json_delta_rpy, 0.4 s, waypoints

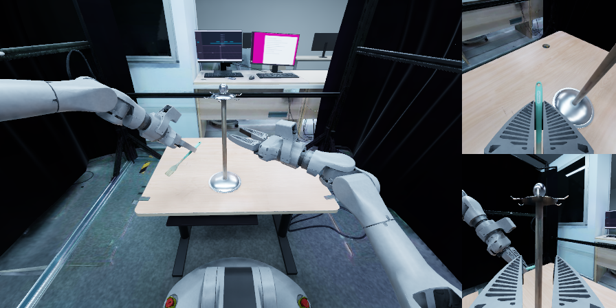R 486 1 261, 62 79 1, 79 -62 0, 59. L 556 190 153, 51 -46 -73, -65 -76 2, 13. Base. Camera -121 26 568, 84 0 -54, 0 -100 0

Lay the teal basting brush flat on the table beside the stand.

{"right": {"position": {"x": -19.5, "y": -26.6, "z": 0.0}, "rotation": {"roll": -0.1, "pitch": 0.1, "yaw": 0.0}, "grip": 0.50}, "left": {"position": {"x": 11.5, "y": -11.1, "z": -43.9}, "rotation": {"roll": 6.7, "pitch": 7.3, "yaw": 5.8}, "grip": 0.00}}
